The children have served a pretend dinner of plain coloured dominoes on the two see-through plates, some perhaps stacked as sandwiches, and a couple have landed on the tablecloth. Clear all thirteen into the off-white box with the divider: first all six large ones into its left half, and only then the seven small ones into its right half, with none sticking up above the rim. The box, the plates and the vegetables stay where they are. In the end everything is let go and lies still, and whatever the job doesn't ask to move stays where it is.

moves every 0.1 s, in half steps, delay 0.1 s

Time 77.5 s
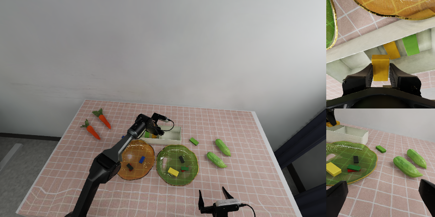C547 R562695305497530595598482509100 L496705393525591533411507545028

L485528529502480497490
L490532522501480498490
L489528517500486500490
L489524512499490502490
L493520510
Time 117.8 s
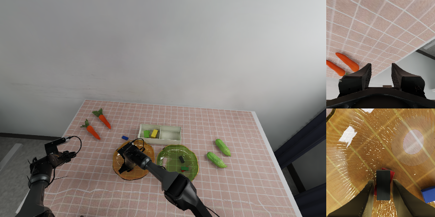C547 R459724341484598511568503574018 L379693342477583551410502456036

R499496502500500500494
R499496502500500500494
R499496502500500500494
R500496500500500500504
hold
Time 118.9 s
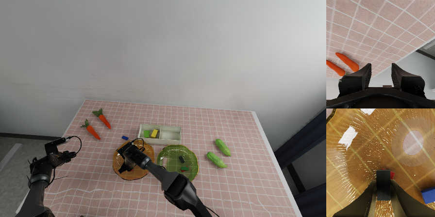C547 R459723341484598511568503574017 L379693342477583551410502456036

R513436513505510506490
R524416526509516508490
R540422544509522508490
R552438555507526507490
R561454563507526505490
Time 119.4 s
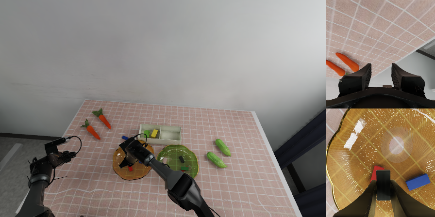C547 R465710348480597517575504566017 L379693342477583551410502456036

R546472546504520501490
R547480544504520501490
R551482549504522501490
R557480558506524502490
R548482550506520502490
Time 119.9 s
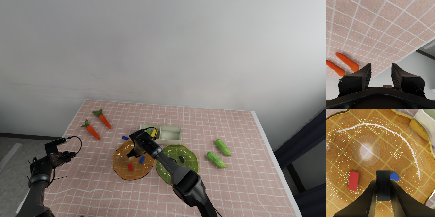C547 R473708357482596520583504555017 L379693342477583551410502456036

R550482551508522503490
R551478557508524503490
R556478563509528504490
R546482553509522504490
R549488553509522504490
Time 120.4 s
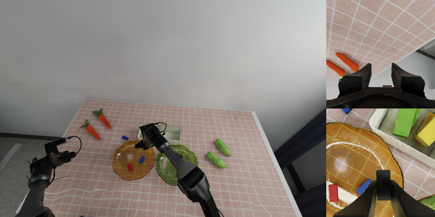C547 R484706367485596525591504541017 L379693342477583551410502456036

R550484558511524505490
R556482567512526508490
R545484555511522505490
R544484557511522505490
R549488560511522505490
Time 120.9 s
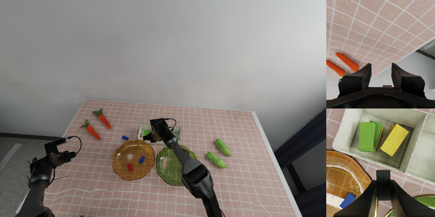C547 R494703378486594532596505527017 L379693342477583551410502456036

R554490566512526508490
R545494555508520506490
R546498556509520504490
R549500560511520505490
R557502566511522505490
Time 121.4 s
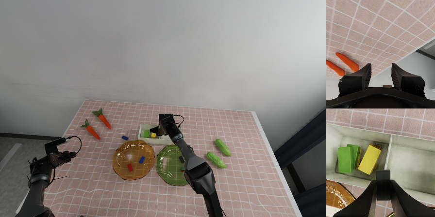C547 R504702388487592538599509513017 L379693342477583551410502456036

R544502552509518504490
R537518545508516503490
R531536540505516503490
R517556531501514503490
R510568521497514501490
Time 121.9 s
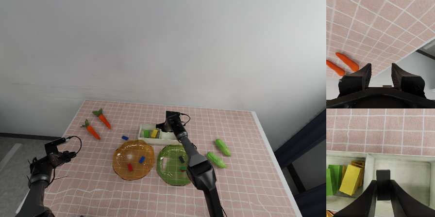C547 R512707396489591541599511501017 L379693342477583551410502456036

R504564512496510499490
R500552510498508499490
R500542507498504499490
R500536507498502496490
R499534504
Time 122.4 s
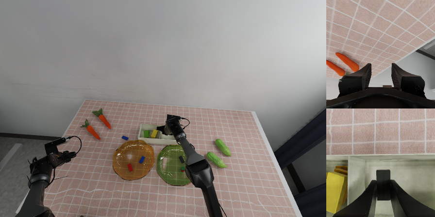C547 R512717397491592538599511495017 L379693342477583551410502456036

R501528503498502496490
R501522503498502496490
R499520502498500496490
R500520500
R500520500497500498490
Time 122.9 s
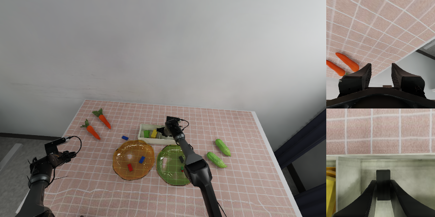C547 R512722398493593536599510495017 L379693342477583551410502456036

R500514500497500498505
R500510500
R500506500
hold
hold
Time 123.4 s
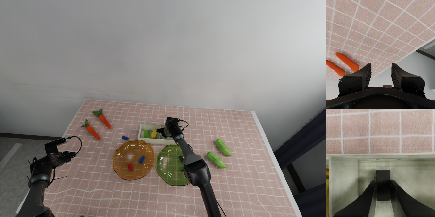C547 R513723398493594534599509494017 L379693342477583551410502456036

hold
hold
R498502499501500498514
R500500500501500498508
hold
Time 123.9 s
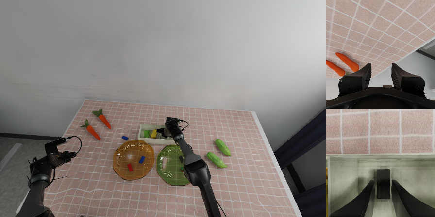C547 R513724398494594534599509494027 L379693342477583551410502456036

hold
hold
hold
hold
hold
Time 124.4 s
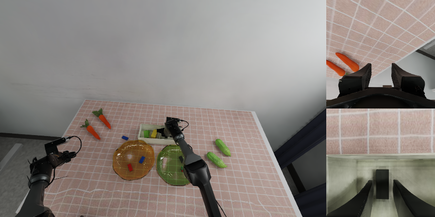C547 R513724398494594534600508494026 L379693342477583551410502456036

hold
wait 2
R500484500505500503500
R500472500508500503500
R499438502514500505500
R499406502517498507500
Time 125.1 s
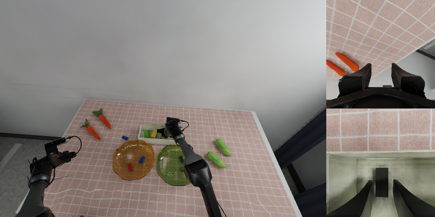C547 R513721397493593537599509495026 L379693342477583551410502456036

R506398492511494502500
R511404481504488498500
R523438453493482493509
R532462432483480489509
R536480430482482490505
